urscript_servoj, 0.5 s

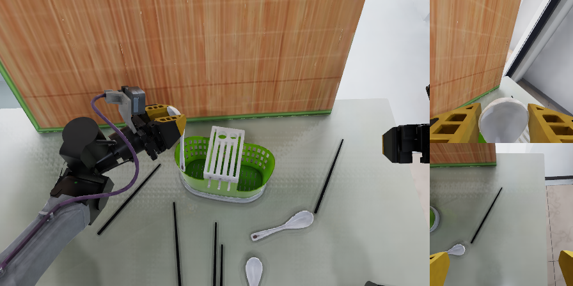R joints -13 77 99 -83 -5 -11, 275 -358 315, 49 -2 -87, -1 -100 1, 93. L joints -17 83 49 32 41 -25, 374 86 286, 54 -84 -3, -75 -49 45, 37. Camera 32 22 849, 44 -2 -90, -5 -100 -1
servoj([-0.2255, 1.3400, 1.7238, -1.4518, -0.0902, -0.1899]) # right
rq_move(0) # right
servoj([-0.2911, 1.4491, 0.8512, 0.5573, 0.7128, -0.4384]) # left
rq_move(153) # left

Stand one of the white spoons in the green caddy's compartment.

servoj([-0.3278, 1.5009, 0.8638, 0.7487, 0.7048, -0.3419]) # left
rq_move(255) # left
